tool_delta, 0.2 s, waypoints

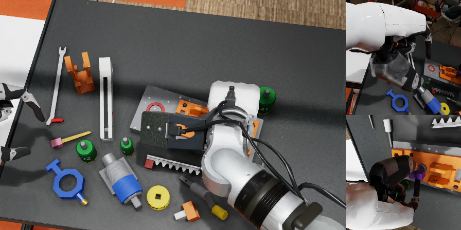R 79 703 300, -2 100 0, 15 1 99, 11, tips 10 89 181, 0 117 179, -11 82 116, -28 85 117, -46 87 119. L -193 549 216, 75 65 -13, -36 23 -91, 40, tips 6 -73 186, -4 -131 182, -16 -84 118, -33 -83 117, -51 -87 118. Camera 765, 0 91 41, 100 0 0

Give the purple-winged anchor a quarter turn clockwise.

R496500500500499532489t500500500i500500500 L499500500501501499499t500502500i500500500m500500500
